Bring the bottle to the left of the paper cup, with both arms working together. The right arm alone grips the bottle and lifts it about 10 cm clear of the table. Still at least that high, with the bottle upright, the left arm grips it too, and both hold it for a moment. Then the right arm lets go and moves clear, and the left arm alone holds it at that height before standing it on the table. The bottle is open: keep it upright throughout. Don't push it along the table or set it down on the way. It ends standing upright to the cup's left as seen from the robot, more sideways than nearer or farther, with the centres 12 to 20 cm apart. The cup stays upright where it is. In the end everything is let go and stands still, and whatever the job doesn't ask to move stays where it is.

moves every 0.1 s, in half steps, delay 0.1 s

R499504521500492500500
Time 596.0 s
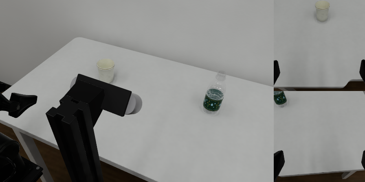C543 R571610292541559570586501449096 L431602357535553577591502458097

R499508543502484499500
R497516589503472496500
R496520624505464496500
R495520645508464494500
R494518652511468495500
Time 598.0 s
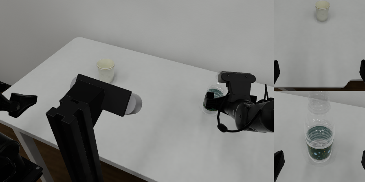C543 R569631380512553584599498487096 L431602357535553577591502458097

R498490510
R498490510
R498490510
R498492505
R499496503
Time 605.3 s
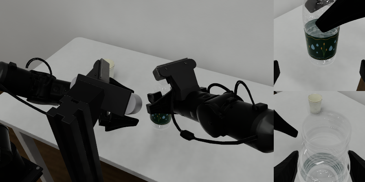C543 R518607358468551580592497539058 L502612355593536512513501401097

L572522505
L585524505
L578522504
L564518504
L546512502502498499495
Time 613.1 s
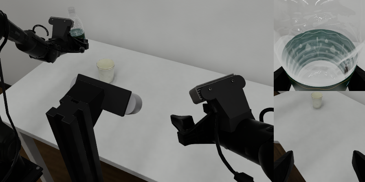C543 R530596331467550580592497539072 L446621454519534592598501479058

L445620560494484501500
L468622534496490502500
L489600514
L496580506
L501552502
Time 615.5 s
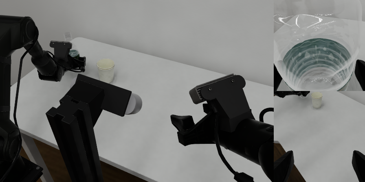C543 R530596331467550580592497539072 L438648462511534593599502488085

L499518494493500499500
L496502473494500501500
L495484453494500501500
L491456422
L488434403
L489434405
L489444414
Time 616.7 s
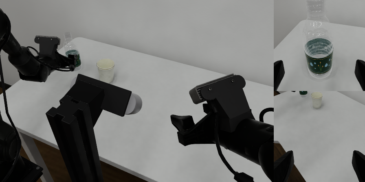C543 R530596331467550580592497539072 L435631441511534593599502488085

L500508491
L498508492
L498508492
L499506494
L500504496
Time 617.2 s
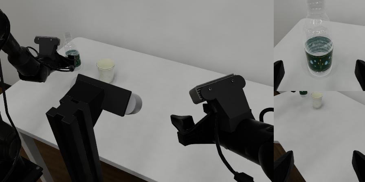C543 R530596331467550580592497539072 L435631440511535593599502488085

hold
hold
hold
hold
hold
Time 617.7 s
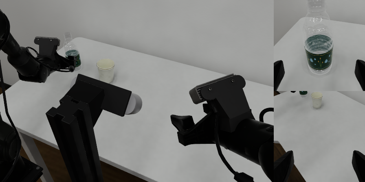C543 R530596331467550580592497539072 L435631440511536593599502488085

hold
hold
hold
hold
hold
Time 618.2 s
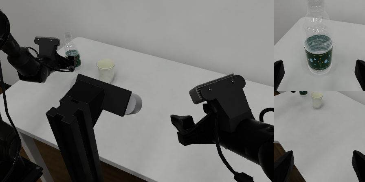C543 R530596331467550580592497539072 L435632440511536593599502487085

hold
hold
hold
hold
hold
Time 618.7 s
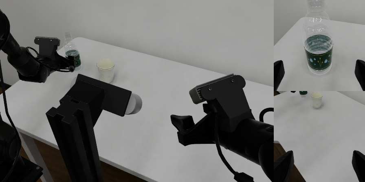C543 R530596331467550580592497539072 L435632440511536593599502487085

done
